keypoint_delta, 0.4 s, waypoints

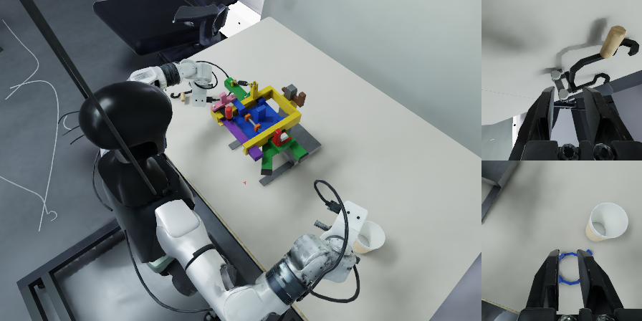R 216 652 212, 35 76 55, 85 -1 -53, 16. L -156 759 781, -23 80 55, -97 -20 -11, 28. Camera 824, 0 85 52, 100 0 0

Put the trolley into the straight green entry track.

R500500500496500503504500498 L507529476429454480421494481
